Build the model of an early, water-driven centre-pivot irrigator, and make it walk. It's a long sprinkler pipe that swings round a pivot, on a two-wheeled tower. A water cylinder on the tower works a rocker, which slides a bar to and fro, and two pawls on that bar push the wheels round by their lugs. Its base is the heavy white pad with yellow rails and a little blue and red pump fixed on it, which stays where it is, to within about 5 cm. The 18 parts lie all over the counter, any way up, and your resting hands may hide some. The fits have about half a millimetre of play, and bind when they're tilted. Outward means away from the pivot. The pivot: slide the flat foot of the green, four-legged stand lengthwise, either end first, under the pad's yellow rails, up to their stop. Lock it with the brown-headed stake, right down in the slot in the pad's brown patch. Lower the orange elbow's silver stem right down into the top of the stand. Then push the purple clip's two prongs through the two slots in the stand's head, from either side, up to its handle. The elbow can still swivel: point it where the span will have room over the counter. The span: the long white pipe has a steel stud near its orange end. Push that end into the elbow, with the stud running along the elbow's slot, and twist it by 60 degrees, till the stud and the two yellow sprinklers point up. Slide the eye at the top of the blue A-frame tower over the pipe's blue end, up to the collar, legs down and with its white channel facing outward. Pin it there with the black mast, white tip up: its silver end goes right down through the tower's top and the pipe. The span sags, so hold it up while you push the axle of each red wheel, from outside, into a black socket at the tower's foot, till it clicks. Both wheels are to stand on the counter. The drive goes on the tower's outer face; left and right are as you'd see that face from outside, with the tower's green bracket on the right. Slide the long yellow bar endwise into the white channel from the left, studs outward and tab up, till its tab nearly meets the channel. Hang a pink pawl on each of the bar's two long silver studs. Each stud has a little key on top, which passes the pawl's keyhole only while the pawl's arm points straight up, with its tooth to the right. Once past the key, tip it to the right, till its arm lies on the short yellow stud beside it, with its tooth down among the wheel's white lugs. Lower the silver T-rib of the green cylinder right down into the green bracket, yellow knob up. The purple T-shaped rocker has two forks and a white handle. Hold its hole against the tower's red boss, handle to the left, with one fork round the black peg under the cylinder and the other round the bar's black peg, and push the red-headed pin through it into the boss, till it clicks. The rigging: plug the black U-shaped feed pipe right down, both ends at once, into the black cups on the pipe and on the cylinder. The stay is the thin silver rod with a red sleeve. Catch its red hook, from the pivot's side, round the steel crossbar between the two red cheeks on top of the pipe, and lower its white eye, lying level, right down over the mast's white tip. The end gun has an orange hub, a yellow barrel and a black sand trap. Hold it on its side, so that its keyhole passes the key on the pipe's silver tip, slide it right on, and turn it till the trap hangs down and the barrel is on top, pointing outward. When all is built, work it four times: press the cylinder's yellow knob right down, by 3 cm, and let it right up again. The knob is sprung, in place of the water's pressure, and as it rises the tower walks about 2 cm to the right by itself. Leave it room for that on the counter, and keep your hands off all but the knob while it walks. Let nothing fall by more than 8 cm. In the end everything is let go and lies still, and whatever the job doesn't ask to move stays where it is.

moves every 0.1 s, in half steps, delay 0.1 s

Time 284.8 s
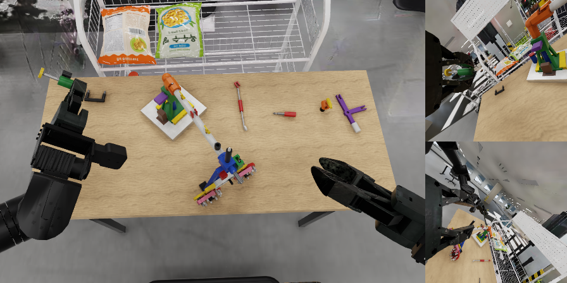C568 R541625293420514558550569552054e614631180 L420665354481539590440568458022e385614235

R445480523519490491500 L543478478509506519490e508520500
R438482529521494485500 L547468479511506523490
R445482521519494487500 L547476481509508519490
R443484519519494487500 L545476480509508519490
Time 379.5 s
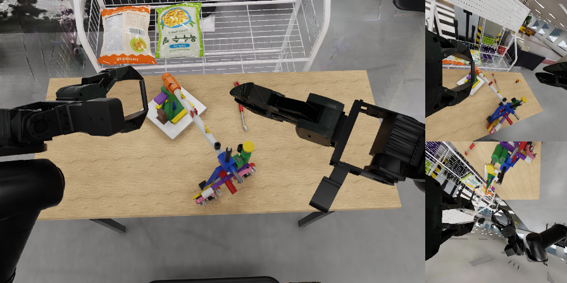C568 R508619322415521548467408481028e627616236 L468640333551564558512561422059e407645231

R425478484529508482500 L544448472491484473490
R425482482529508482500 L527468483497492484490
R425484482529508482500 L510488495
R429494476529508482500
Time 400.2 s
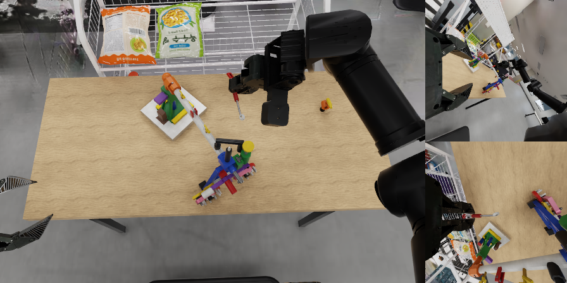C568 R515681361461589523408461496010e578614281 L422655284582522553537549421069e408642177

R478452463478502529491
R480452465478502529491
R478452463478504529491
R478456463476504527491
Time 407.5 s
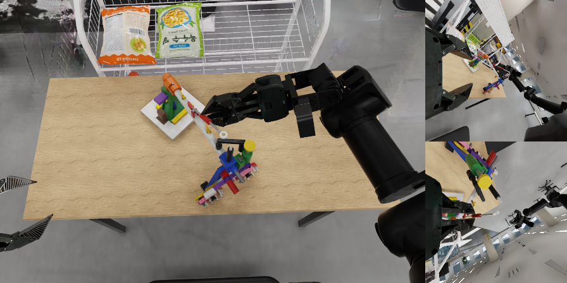C568 R496655329405528487469418548010e584632269 L422655284582522553537549421069e408642177

R507502490
R506502492502500502491
R506502492
R506502492
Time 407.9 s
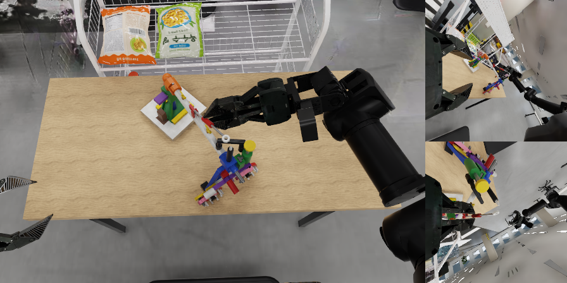C568 R497655327405528487469417547010e586633267 L422655284582522553537549421069e408642177

R506500492
R506500492
R506500492
R506500492502502502491
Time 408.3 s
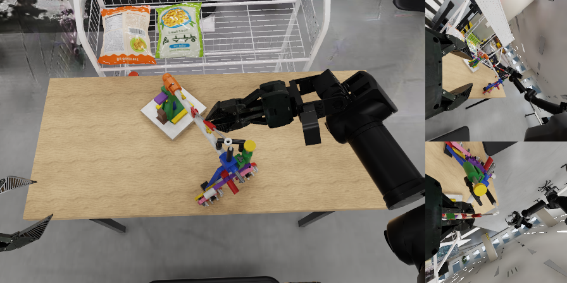C568 R498655325405527487470417547010e589634266 L422655284582522553537549421069e408642177

R504500494
R502502496
hold
hold
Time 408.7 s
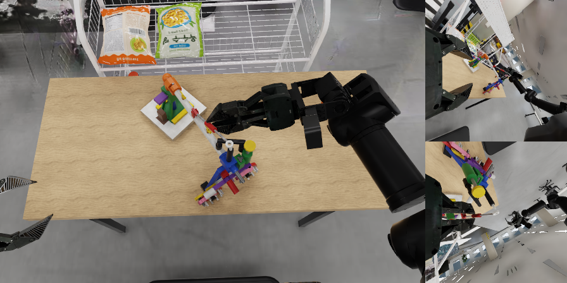C568 R498655324404527488471416546010e590634264 L422655284582522553537549421069e408642177

hold
R502502500502500500491
R502504500506500502491
R502506500508500504491
R502506498506500504491
R500506500506500504491
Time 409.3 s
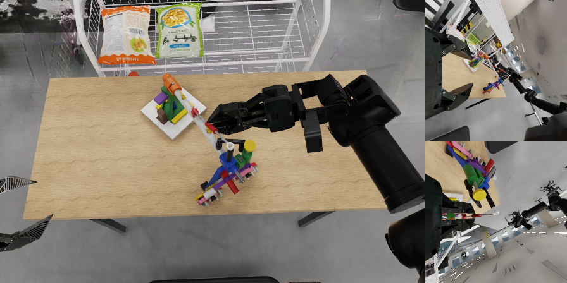C568 R499656324404526489472414543010e589635265 L422655284582522553537549421069e408642177

R500508502508500506491
R500508504508500506491
R500508506508500504491
R500506504
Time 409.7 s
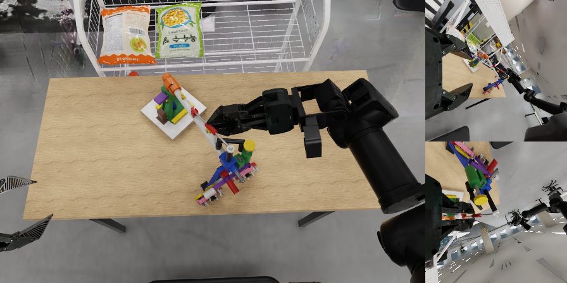C568 R498657325403522490476411538010e586635265 L422655284582522553537549421069e408642177

R502504502
R502504500
R500504500
hold
R500504498
R500504498
hold
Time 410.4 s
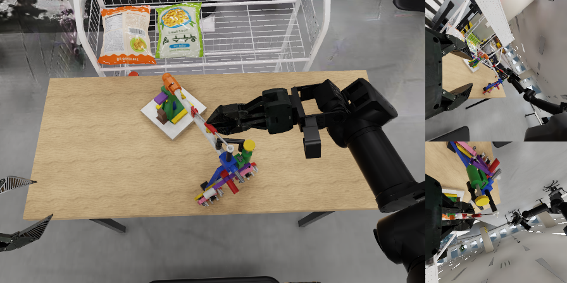C568 R498657325403521490477410537010e585635266 L422655284582522553537549421069e408642177

R502504500
R502504500
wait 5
R500502500500500500524
R500502500500500500524
R500502500500500500519
R498496498500500502508
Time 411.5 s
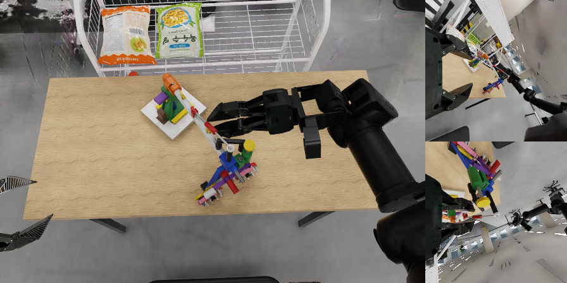C568 R499658325403522490476410537027e585635266 L422655284582522553537549421069e408642177

R498496498
R498496498
R498496500
R498496500
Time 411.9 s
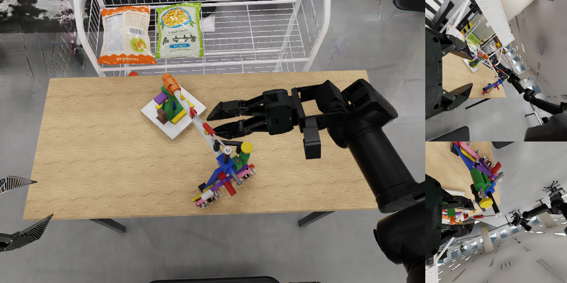C568 R499658325403522490476410537032e585635266 L422655284582522553537549421069e408642177

R512494501
R524490503
R542486506500502502500
R548482507498504502500
R554488507492516508500
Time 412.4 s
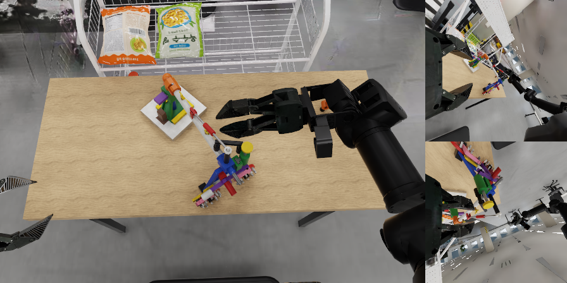C568 R505656326403521491477410538032e589634265 L422655284582522553537549421069e408642177

R554488507485526515500
R554504503483528515507
R550508505485528517507
R550516507483530517506e530530430
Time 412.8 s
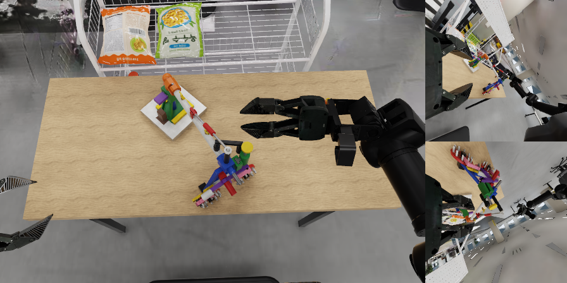C568 R517656328401512508493414550036e600637254 L422655284582522553537549421069e408642177

R550524507483530515500e524528429
R548522507483530517500
R550524509483530517500
R550526509483530515500
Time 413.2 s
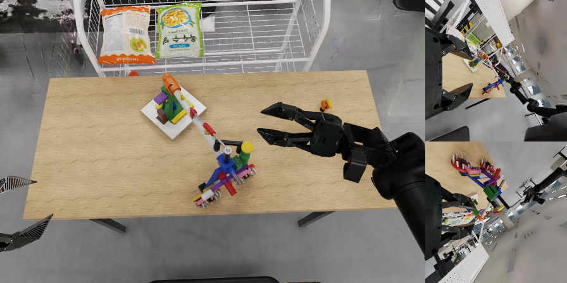C568 R526661330404505526512420559040e605642242 L422655284582522553537549421069e408642177

R550526509483530515500
R548524509485530517500
R548528509483530517500
R547528511483530517500
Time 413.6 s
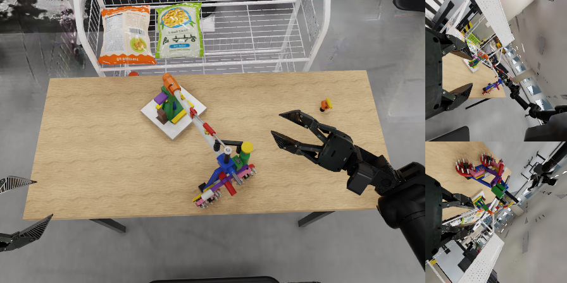C568 R538669332413498550537432563040e608645229 L422655284582522553537549421069e408642177

R548528509483530515500
R547528511483530515500
R546528509483530517500
R545528511483530517500
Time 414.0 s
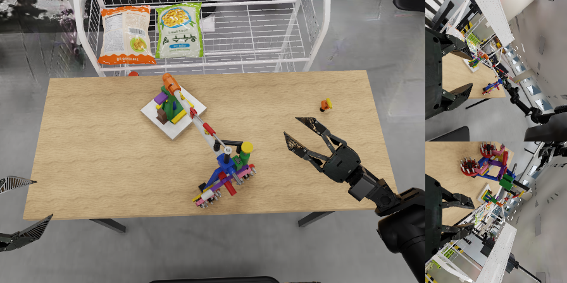C568 R549676335427498568558445560040e608646219 L422655284582522553537549421069e408642177

R546530509483530517500
R547526511485530517500
R545528511485530515500
R547528513483530515500
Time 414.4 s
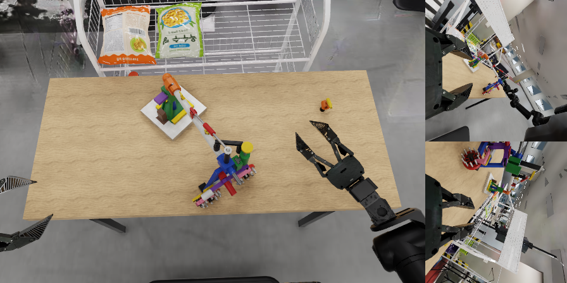C568 R559683337444500583576460551040e607647211 L422655284582522553537549421069e408642177

R545528511483530517500
R545528513485530517500e479512473
R545530513485530517500
R549528517483532515500
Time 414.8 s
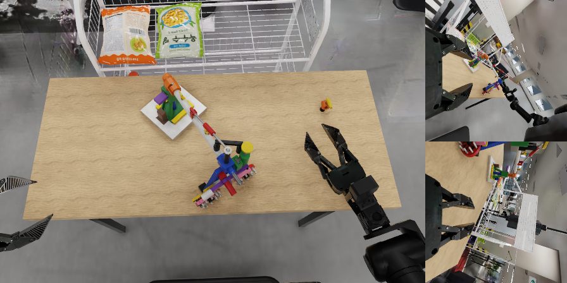C568 R569691339463506593589475537040e604649206 L422655284582522553537549421069e408642177

R545528517483530515500
R541524520485530517500
R543528522485530517500
R523512515491518510500
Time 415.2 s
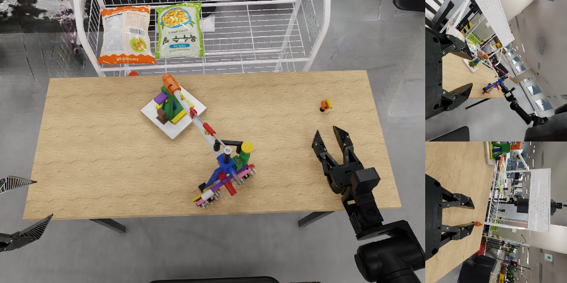C568 R579699343484516597598489518040e601651204 L422655284582522553537549421069e408642177

R515502525494516508500
R516506535491520512500
R512504535493518512500
R507498520498510506500
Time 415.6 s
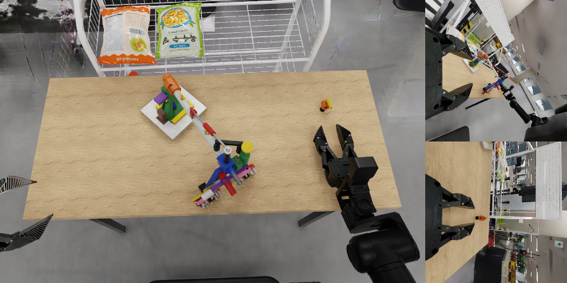C568 R583702347495522597600496506040e597653206 L422655284582522553537549421069e408642177

R503498518498506504500
R503502520498506504500
R503498522498506504500
R501502516498506502500
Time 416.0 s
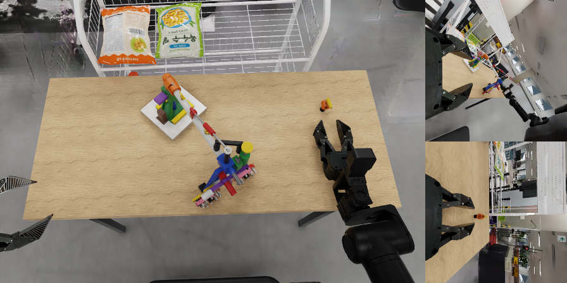C568 R583703351499524597600499502040e595654209 L422655284582522553537549421069e408642177

R499498516500506502500
R497502516498504504500
R499500518498504504500
R499498514
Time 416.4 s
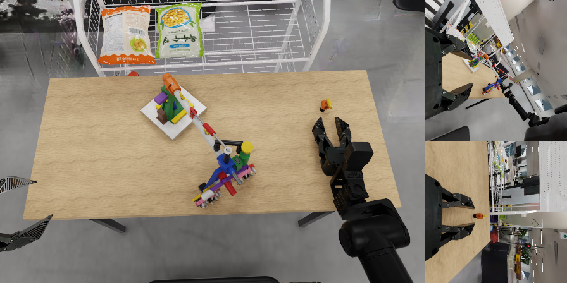C568 R584704354502526597600500498040e594655211 L422655284582522553537549421069e408642177

R500498506
hold
hold
hold
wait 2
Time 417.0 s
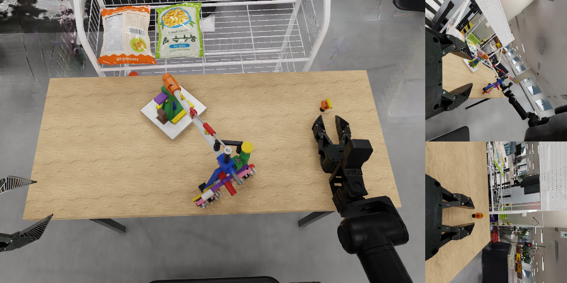C568 R584704355503526596600501497040e593656213 L422655284582522553537549421069e408642177

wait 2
R499500522
R498504542
R500506542
R502512534
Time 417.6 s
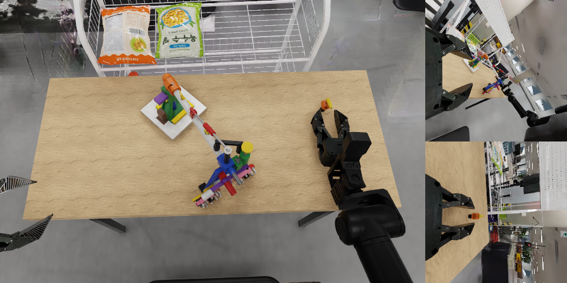C568 R584704360503526597600501497040e591656217 L422655284582522553537549421069e408642177

R503510526
R501506522
R501504512500500498460
R500502504500500498460
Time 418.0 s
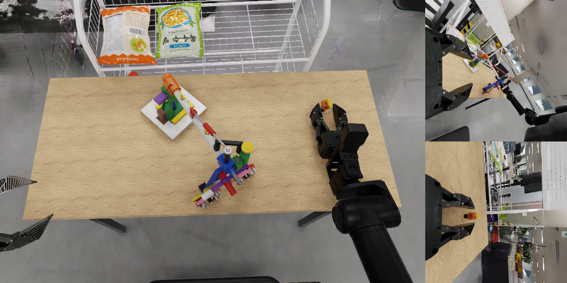C568 R584706366503526596600501497034e589657223 L422655284582522553537549421069e408642177

R500502500500500500471
R500502500500500500480
R500502498500500500479
R500502498500500500479
R500492498
R500484498
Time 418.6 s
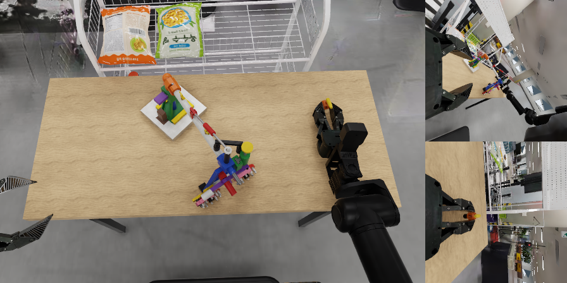C568 R584705366503526596600501497021e589657223 L422655284582522553537549421069e408642177

R502470498
R504462498
R502474500
R502490500
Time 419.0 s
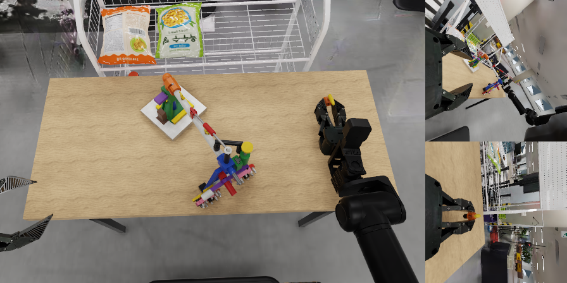C568 R584700366503526596600501497021e591656222 L422655284582522553537549421069e408642177

R502502496
R504502498
R504502498
R504502498
R504502498
R504500498
R504500498
R504502498
R504502498
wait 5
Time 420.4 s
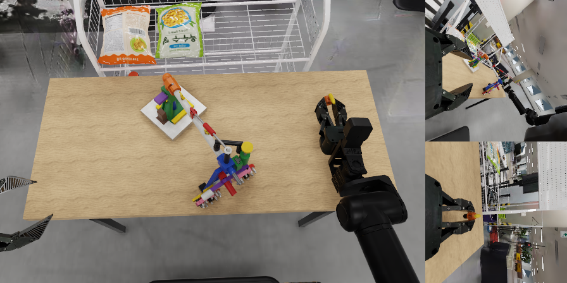C568 R584699366503526596600501497021e592656222 L422655284582522553537549421069e408642177

hold
hold
R498474500500492496490 L523490513500504500460
R498450500501482490490 L549478525502506502460
R498446502503484490490 L551476523504508502468
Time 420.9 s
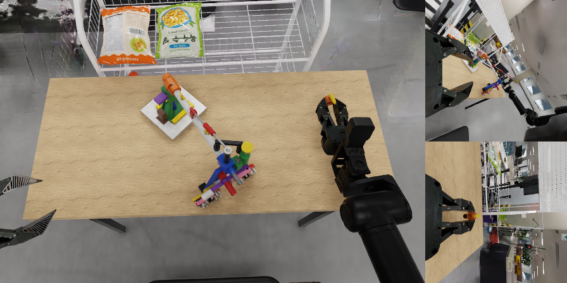C568 R584697366499527596600498501021e594654221 L425654286582523552536549421051e408642178

R488456497502484492490 L553476521502508502487
R478462493502480492490 L559474527502508502500
R480456493503480490490 L565470528504510504500
R486470493500486492490 L543480518502506502500
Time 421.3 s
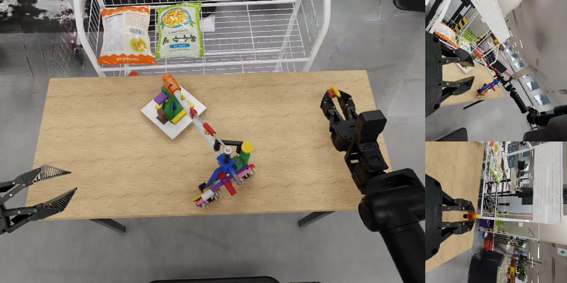C568 R582687365488525596599491514021e602650220 L436649291585524548531551420029e406643181

R480472493500486492490 L543480518502506502500
R471470486501480490490 L555478525502508502500
R467464486503478490490 L565470528504510502500
R476478491502486494490 L543480518504506502500
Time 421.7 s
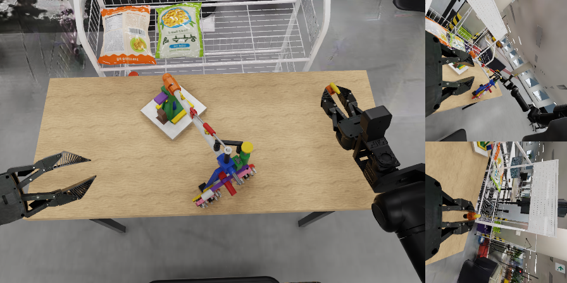C568 R579681363480525595596485525021e608646219 L445645295586524545527552419029e404643185

R475480489500486492490 L543480518504508502500
R467474484501480490490 L555476525502508502500e478492537
R463466484503478488490 L563470528502510504500e476492543
R475480489502486492490 L543482516502508502500
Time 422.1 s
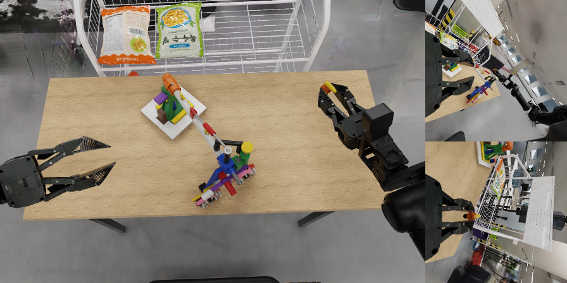C568 R573675361468526591590478538021e613642219 L456640301588525540522554419029e401643192

R475480489500486492490 L543480518504506502500
R467476484501480490490 L555478525502506502500
R465466484503478488490 L565470526504510502500
R474474491502486492490 L543480516502506502500
